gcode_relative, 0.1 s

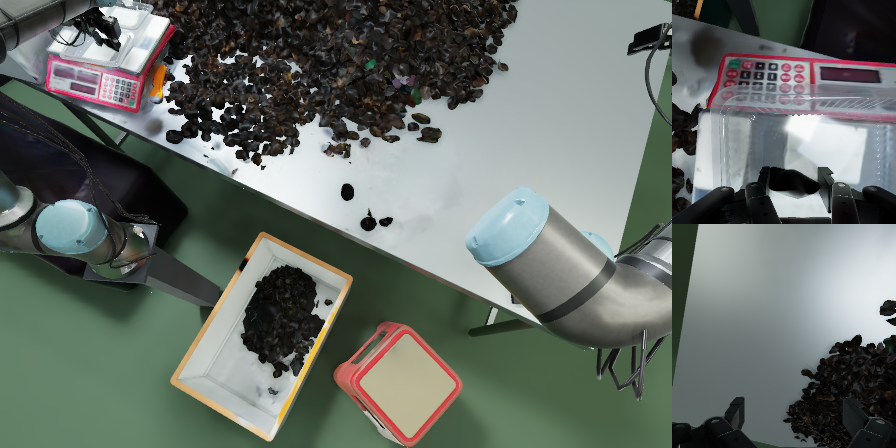R 375 -616 422, 47 2 -88, -2 100 1, 88. L 582 675 137, 0 0 -100, 14 99 0, 47. Camera -234 -26 1009, 33 1 -94, 7 -100 1

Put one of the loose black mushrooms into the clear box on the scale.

T1 G91 G1 X0.0 Y0.0 Z0.0 A0.0 B0.0 C0.0 S87.6
T2 G91 G1 X0.0 Y0.0 Z8.8 A0.0 B0.0 C0.0 S50.9
